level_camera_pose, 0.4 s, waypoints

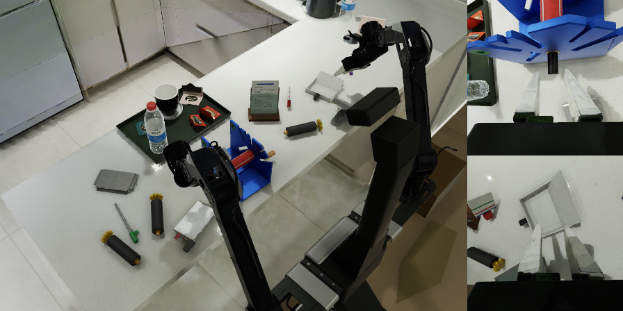R 405 1050 1334, -45 82 34, 83 24 51, 30. L -67 1046 837, 34 72 60, 61 31 -73, 33. Camera 1148, 0 75 66, 100 0 0
R601763584455582534583524551030 L483761459534572560561531427033

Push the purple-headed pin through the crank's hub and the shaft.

R621767606487587548598505517030 L483761459534572560561531427034
